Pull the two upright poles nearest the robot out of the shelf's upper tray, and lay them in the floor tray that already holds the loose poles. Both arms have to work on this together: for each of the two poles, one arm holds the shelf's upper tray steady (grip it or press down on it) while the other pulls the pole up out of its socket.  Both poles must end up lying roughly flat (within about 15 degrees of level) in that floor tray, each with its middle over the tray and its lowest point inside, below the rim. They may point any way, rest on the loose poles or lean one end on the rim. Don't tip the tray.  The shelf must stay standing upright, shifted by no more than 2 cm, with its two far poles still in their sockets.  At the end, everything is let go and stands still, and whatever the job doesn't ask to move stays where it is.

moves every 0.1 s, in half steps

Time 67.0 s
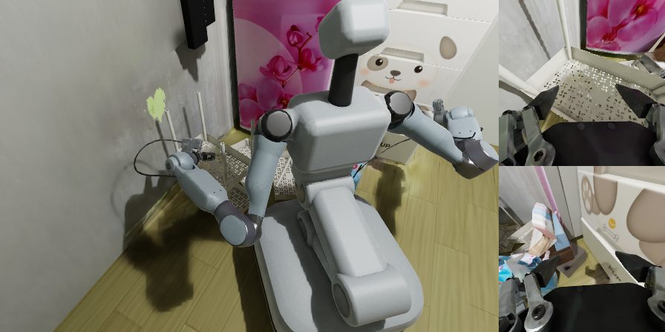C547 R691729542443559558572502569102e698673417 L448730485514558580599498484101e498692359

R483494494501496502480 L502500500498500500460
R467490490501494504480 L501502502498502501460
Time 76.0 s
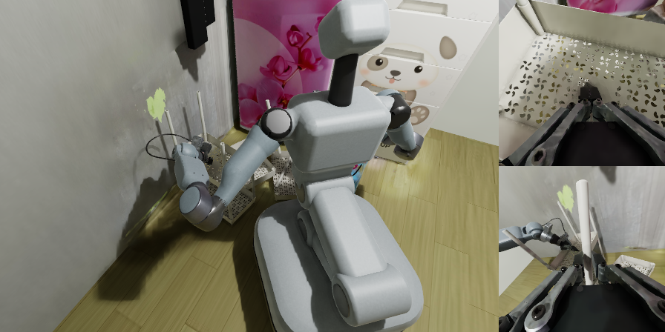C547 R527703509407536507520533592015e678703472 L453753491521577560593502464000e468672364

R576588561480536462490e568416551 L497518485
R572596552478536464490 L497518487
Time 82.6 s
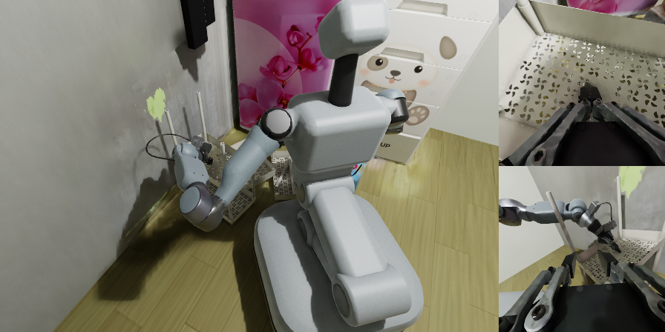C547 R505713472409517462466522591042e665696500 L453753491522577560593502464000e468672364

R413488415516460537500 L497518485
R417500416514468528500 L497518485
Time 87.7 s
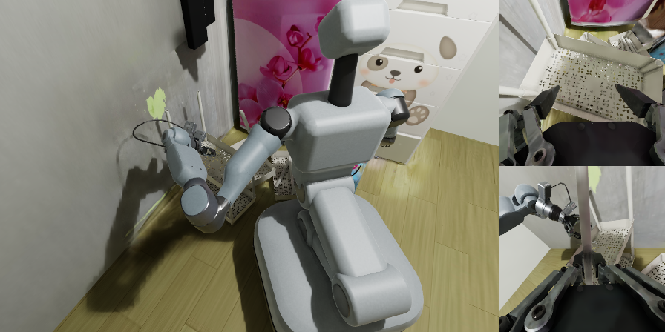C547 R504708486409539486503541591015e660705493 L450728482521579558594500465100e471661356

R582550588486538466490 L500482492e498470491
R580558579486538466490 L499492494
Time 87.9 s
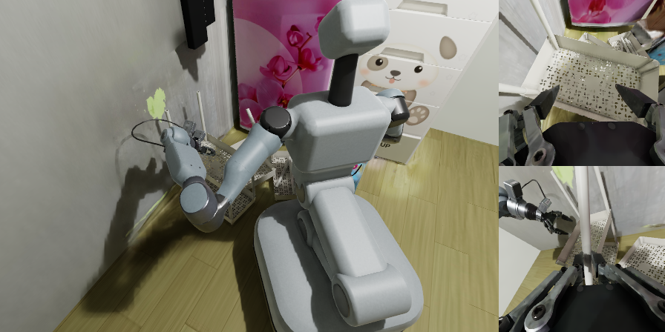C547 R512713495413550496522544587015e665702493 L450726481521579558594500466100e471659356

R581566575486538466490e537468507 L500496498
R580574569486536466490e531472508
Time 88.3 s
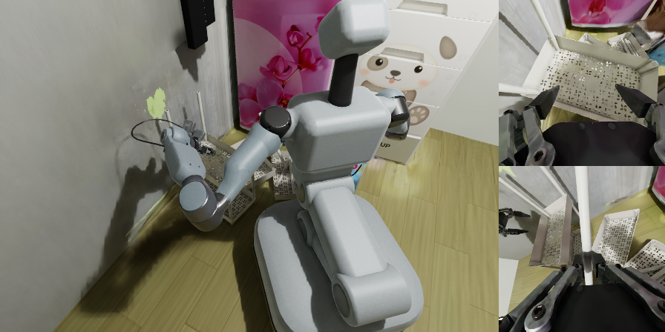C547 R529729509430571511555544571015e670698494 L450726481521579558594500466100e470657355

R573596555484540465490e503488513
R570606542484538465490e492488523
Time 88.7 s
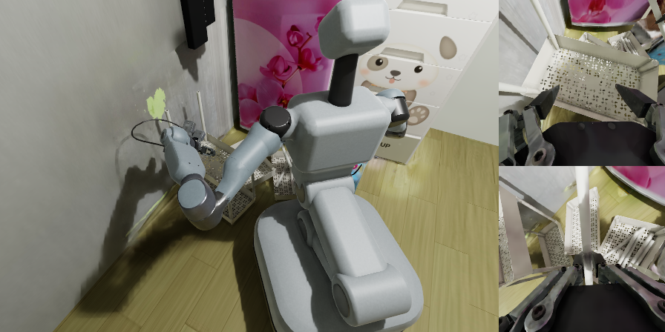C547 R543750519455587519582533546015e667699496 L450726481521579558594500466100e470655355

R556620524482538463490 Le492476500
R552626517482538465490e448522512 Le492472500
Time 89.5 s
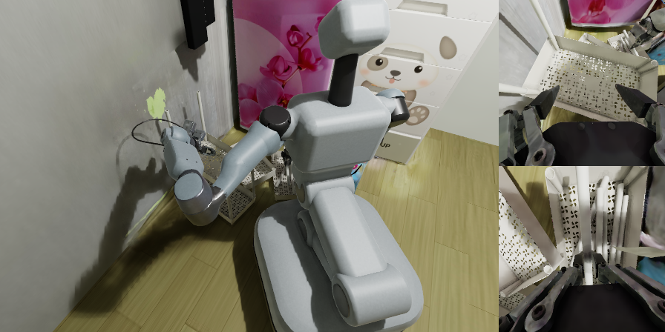C547 R557799523498599510600502503015e646709496 L450726481521579558594500465100e468649356

R514584495e485504503
R510564502
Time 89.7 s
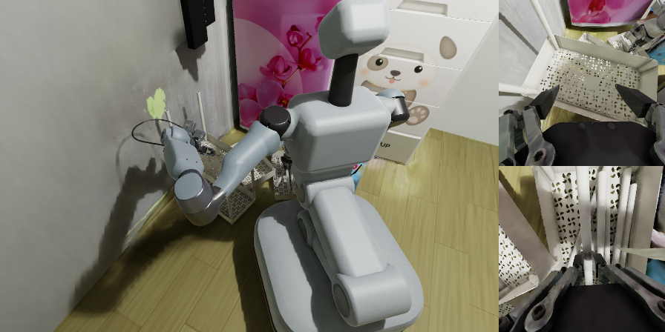C547 R557805522499600509600501503015e645710496 L450726481521579558594500465100e468649356

R508554502
R507544498 Le493482502
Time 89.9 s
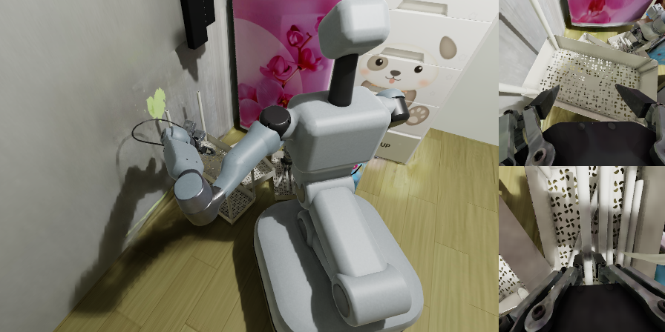C547 R557810524499600510600501502015e643710496 L450726481521579558594500465100e468649356

R507536496 Le493478502
R505528497
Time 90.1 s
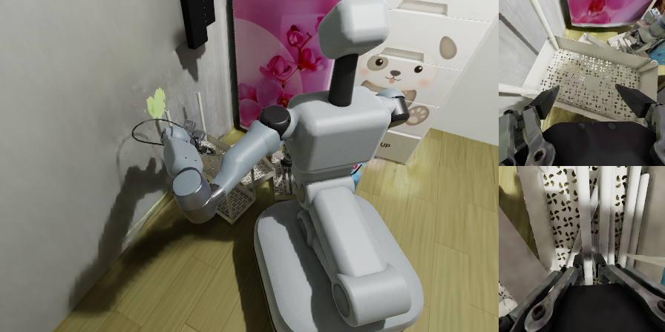C547 R557814524499600509600501502015e642711495 L450726481521579558594500465100e467646356

R505524495
R503516495
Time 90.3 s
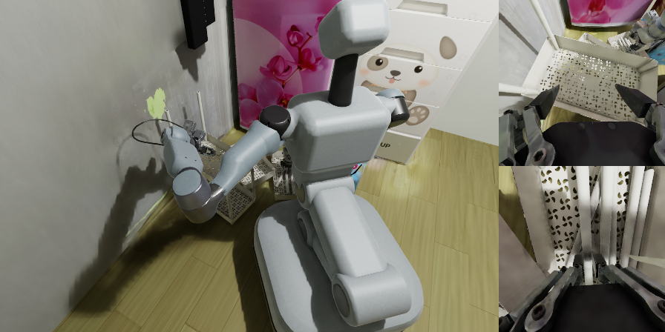C547 R558816523499600509600501502015e642711495 L450726481521579558594500465100e467646356

R505508495
R503504497
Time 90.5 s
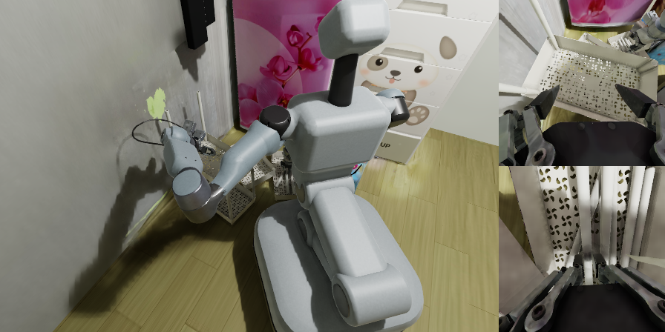C547 R558816523499600509600500502015e641711495 L450726481521579558594500465100e467646356

R503502497
R503502497
R503504497
R503504497
R503502497
R503502497
R503504497
R503504497
R503502497
R503502497
R503502497
R503504497
R503504497
R503502497
hold
R502502499
R502502499
R502502499
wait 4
R502502499500500500514
R502502499500500500510
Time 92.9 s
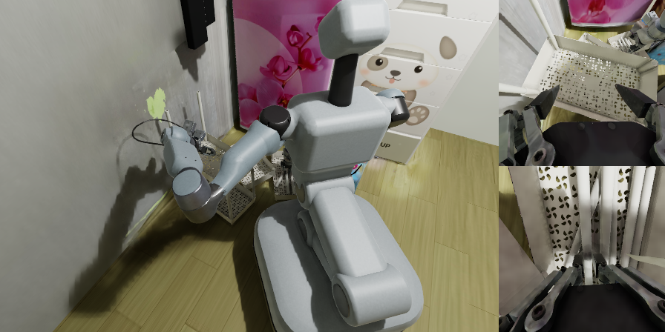C547 R558816523499600509600500502019e641711494 L450726481521579558594500465100e467646356

R500500500500500500508
hold
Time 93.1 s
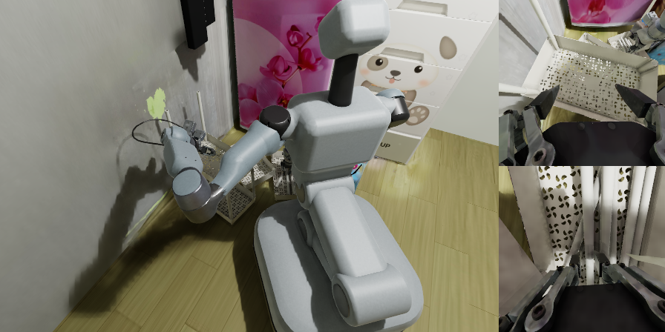C547 R558816523499600509600500502024e641711494 L450726481521579558594500465100e467646356

hold
hold
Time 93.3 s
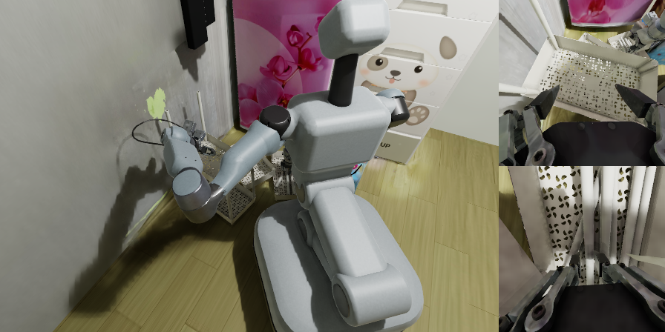C547 R558816523499600509600500502024e641711494 L450726481521579558594500465100e467646356

hold
R500486500
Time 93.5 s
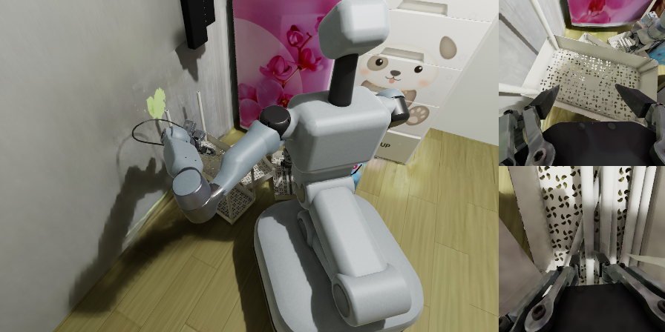C547 R558816523500600509600500503024e642711494 L450726481521579558594500465100e467646356

R499472498
R497448495
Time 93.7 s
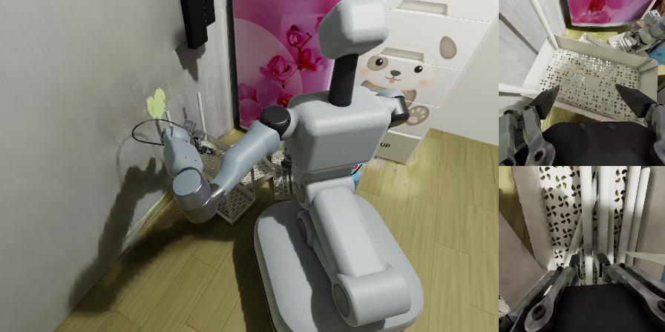C547 R559813522500600509600499503024e643711495 L450726481521579558594500465100e467646356

R497428497
R493408494
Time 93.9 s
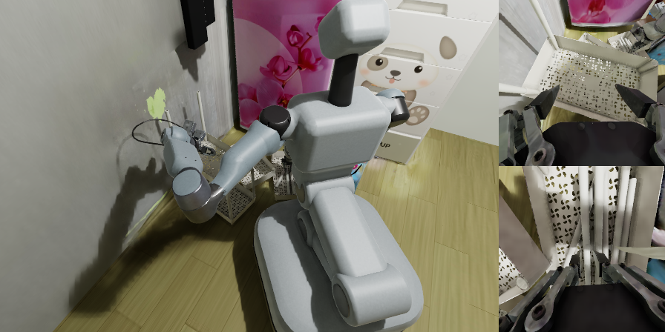C547 R559806521501600509600499502024e645710496 L450726481521579558594500465100e467646356

R492396492
R489402493
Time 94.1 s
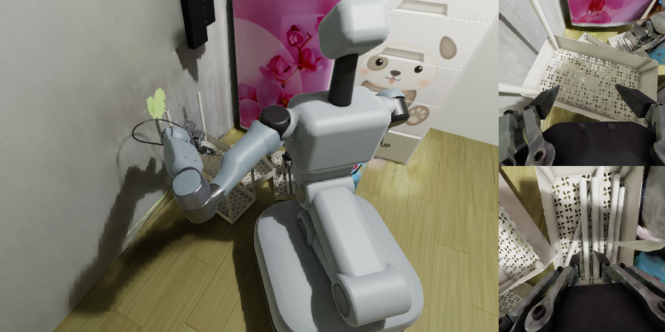C547 R559796520501600509600499502024e647708497 L450726481521579558594500465100e467646356

R493412496e514470536
R495428497e511464542
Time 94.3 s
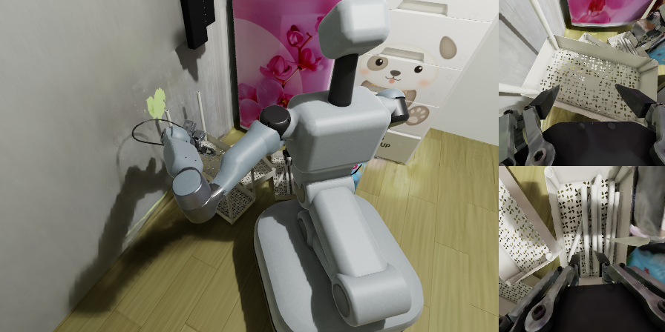C547 R558787519500600508600500502024e648705500 L450726481521579558594500465100e467646356

R498440501
R499468498
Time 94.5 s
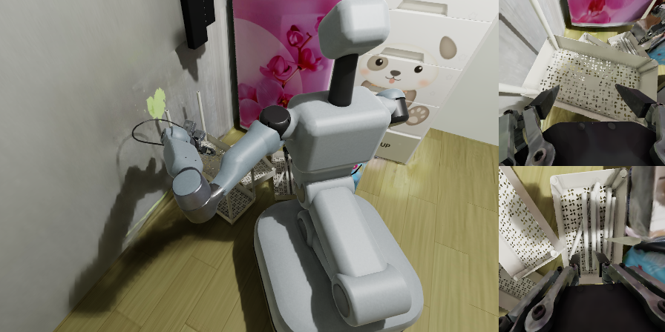C547 R558783519500600509600500503024e648703503 L450726481521579558594500465100e467646356

R498488500e503490511
Re502490509
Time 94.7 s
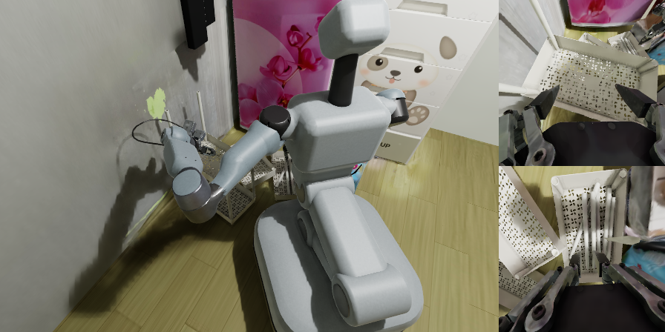C547 R558782519500600509600500502024e648703503 L450726481521579558594500465100e467646356

hold
hold
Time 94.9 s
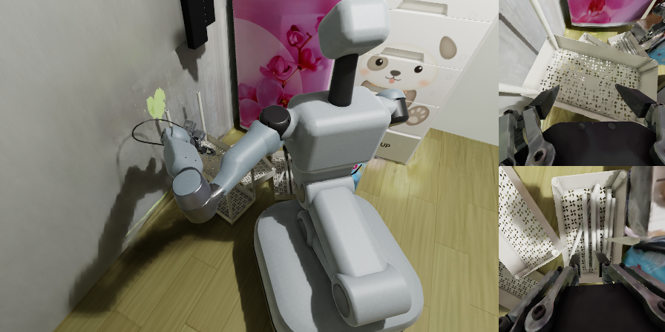C547 R558782519500600509600500503024e648702504 L450726481521579558594500465100e467646356

hold
hold
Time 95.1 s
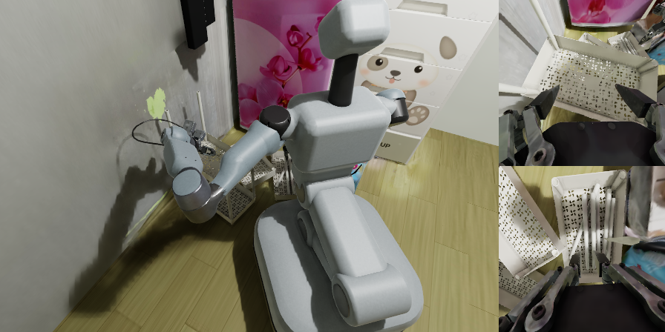C547 R558782519500600509600500502024e648702504 L450726481521579558594500465100e467646356

hold
hold
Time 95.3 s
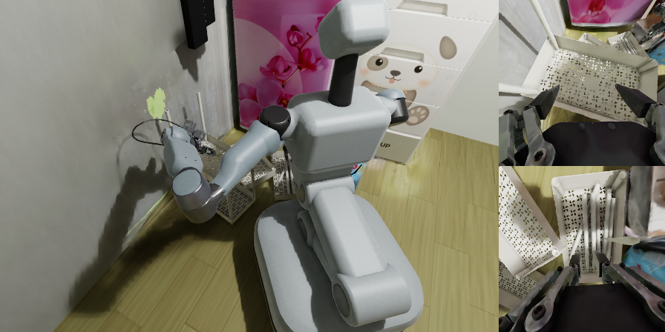C547 R558782519500600509600500502024e648702504 L450726481521579558594500465100e467646356

hold
hold
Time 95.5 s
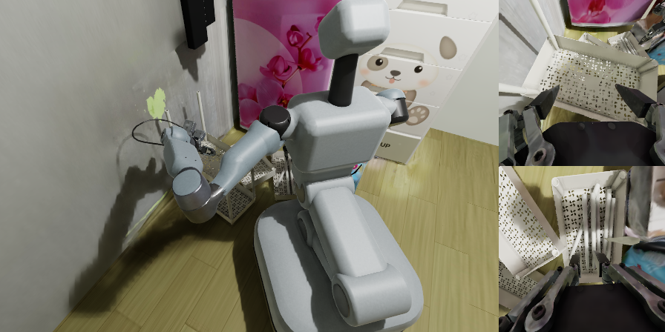C547 R558782519500600509600500502024e648702504 L450726481521579558594500465100e467646356

hold
hold
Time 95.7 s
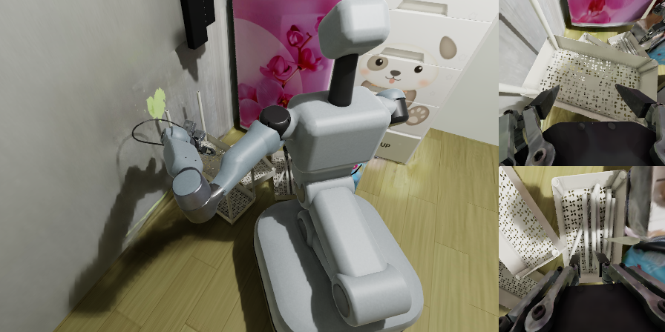C547 R558782519500600509600500502024e648702504 L450726481521579558594500465100e467646356

hold
hold
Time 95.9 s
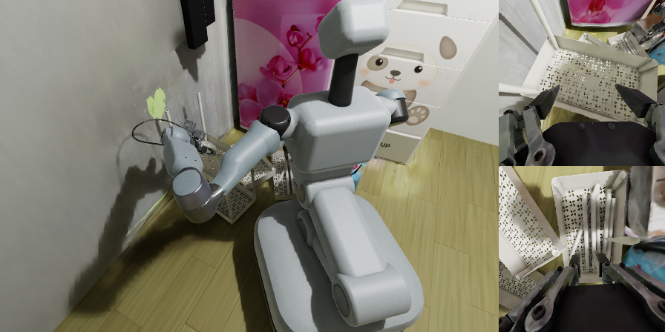C547 R558782519500600509600500502024e648702504 L450726481521579558594500465100e467646356

done
